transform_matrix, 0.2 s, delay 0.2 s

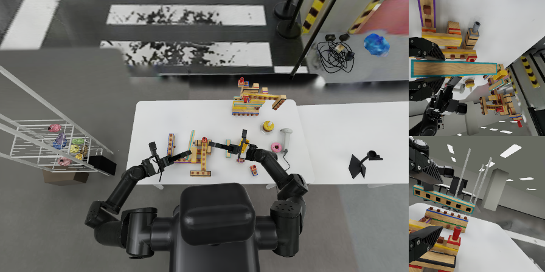R 461 -12 161, 30 95 -11, 28 -20 -94, 80. L 407 120 154, 45 -82 -37, -7 -44 90, 31. Camera 47 22 1337, 37 0 -93, -2 -100 -1
right matrix: 0.911 0.278 0.305 0.461 -0.255 -0.200 0.946 -0.012 0.324 -0.940 -0.112 0.161; gripper: 0.080
left matrix: 0.891 -0.069 0.448 0.407 0.376 -0.440 -0.815 0.120 0.254 0.895 -0.366 0.154; gripper: 0.031

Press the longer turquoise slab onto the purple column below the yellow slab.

right matrix: 0.834 0.475 0.282 0.464 -0.113 -0.353 0.929 -0.072 0.540 -0.806 -0.240 0.140; gripper: 0.106
left matrix: 0.872 -0.089 0.481 0.411 0.308 -0.663 -0.682 0.130 0.380 0.743 -0.551 0.137; gripper: 0.000
